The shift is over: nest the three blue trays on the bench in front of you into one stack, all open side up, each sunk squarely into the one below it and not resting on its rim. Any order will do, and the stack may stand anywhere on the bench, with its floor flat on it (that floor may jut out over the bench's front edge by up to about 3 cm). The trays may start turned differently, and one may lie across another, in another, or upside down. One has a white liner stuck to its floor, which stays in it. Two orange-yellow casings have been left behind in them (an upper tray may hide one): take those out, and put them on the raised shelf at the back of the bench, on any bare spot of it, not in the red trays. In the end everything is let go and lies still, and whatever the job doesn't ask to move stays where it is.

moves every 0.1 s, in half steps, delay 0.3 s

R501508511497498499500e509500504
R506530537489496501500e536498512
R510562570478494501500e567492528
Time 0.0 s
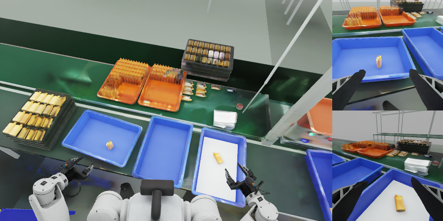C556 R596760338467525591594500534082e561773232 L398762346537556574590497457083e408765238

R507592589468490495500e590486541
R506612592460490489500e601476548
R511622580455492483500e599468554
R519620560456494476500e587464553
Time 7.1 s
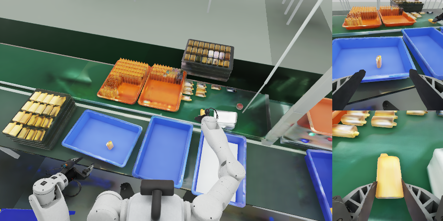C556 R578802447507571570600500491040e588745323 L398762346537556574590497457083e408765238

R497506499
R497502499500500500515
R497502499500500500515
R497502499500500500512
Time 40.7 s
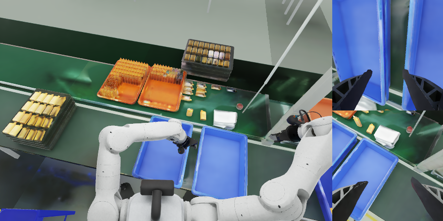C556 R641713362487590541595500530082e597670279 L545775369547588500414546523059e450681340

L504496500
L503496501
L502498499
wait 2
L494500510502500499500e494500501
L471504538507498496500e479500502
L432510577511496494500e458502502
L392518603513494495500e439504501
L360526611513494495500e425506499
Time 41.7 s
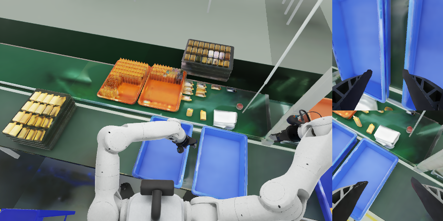C556 R641713362487590541595500530082e597670279 L544774371549587502415547524059e448681340

L331534599510494497500e415508493
L308546578504494500500e410512489
L298554546e407514484
L302558515495496503500e412516479
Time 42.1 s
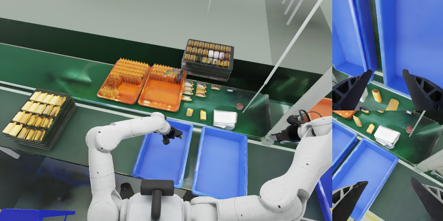C556 R641713362487590541595500530082e597670279 L522778390552585510417548527059e436681339

L319558488489498501500e422518478
L347552473487498500500e434518478
L381542468488496502500e449514482
L430526476492496502500e470508486
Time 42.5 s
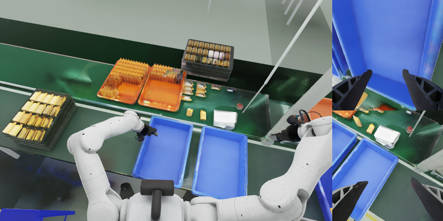C556 R641713362487590541595500530082e597670279 L484788397552585510416548526059e420684336

L471512488e487504493
L494502497
hold
hold
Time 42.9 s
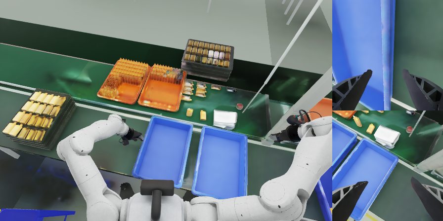C556 R641713362487590541595500530082e597670279 L465795392551586505416549522059e411687333

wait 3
L510522502e506514511
L537566505e525540534
L564604500e545564551
L560596489e541560544
L531552486e520532521
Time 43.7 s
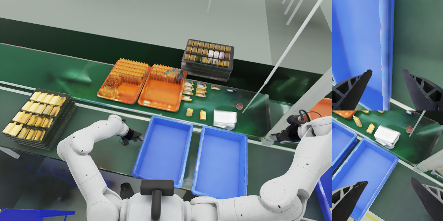C556 R641713362487590541595500530082e597670279 L466798393551586506415549521059e411688335

L509516495
hold
hold
hold
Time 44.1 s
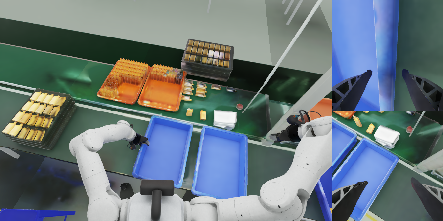C556 R641713362487590541595500530082e597670279 L474812392551586504416549521059e417697341

L501500502502500499460
L501500502502500499460
L502500499500500500460
L500500500500500500473
L500500500499500498482
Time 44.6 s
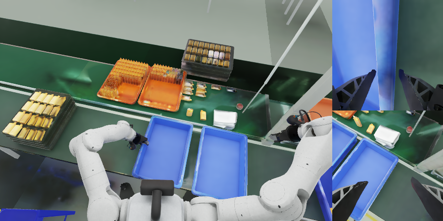C556 R641713362487590541595500530082e597670279 L474812392551586505416549522036e417697341

L500500500499500498482
L502500499500500500482
L502494499
L502488499
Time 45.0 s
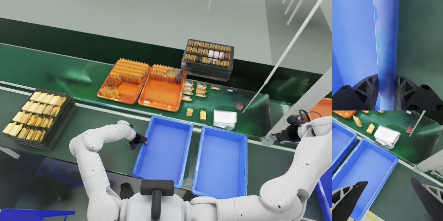C556 R641713362487590541595500530082e597670279 L474812392551586505416549522019e417697341

L504462500
L507438501
L513414507
L515404503
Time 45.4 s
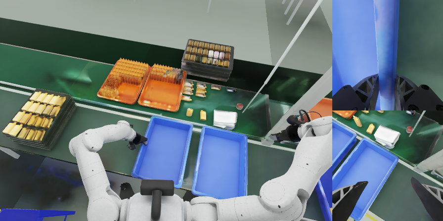C556 R641713362487590541595500530082e597670279 L474811392550586504415548522018e417695340

L518400504
L521398505
L535406502
L548412497504500495490
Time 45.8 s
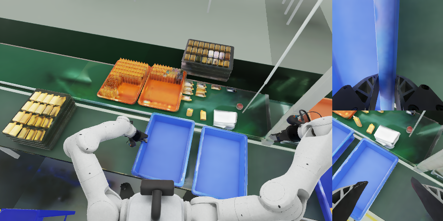C556 R641713362487590541595500530082e597670279 L475796391550587504415548521018e416687336

L558426490
L561434488
L550452492
L536466495
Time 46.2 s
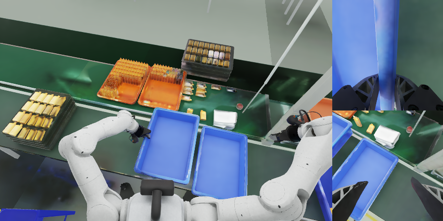C556 R641713362487590541595500530082e597670279 L482780390551586505415549521018e417677331

L517482498
L509488500
L505492502
L505492502
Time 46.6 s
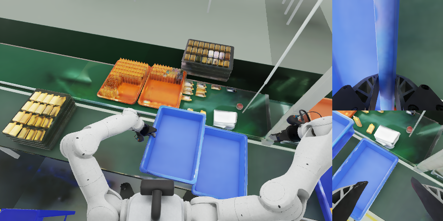C556 R641713362487590541595500530082e597670279 L490773388551586505415549521018e421673329

L504492503
L505492502
L505494502
L504496503
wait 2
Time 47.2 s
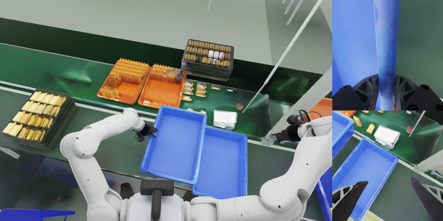C556 R641713362487590541595500530082e597670279 L490772388551586505416549522018e421672329

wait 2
L509500504e508500502
L536496517505500504490e531498511
L577490529511500508490e560496520
L620488529512500510490e588498525
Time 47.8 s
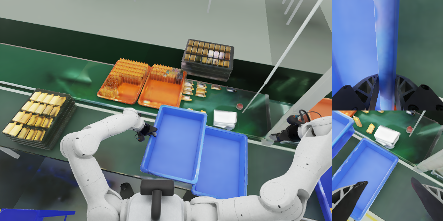C556 R641713362487590541595500530082e597670279 L491772388552585505416550522018e422672329

L654490513510500510490e611504525
L681498487507502510490e627512521
L695508453502504508490e632520514
L692520418496504505490e629528504
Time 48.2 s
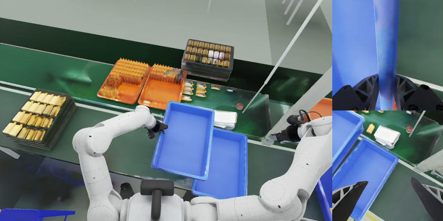C556 R641713362487590541595500530082e597670279 L508769394547587512413544523018e435672332

L677526394489504506490e620532495
L646528386488504507490e603532488
L608524401488502504490e577528486
L561518436493502504490e545518492
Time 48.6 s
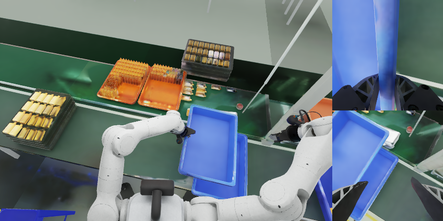C556 R641713362487590541595500530082e597670279 L546771383543590511411540523018e459676335

L524508476e519508497
L504502498
L498500505
L498500505
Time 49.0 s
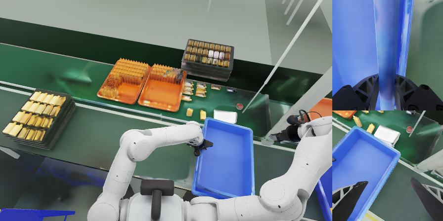C556 R641713362487590541595500530082e597670279 L565775366541591504410539522018e473680333

L498500505
L497500504
hold
hold
L499506503
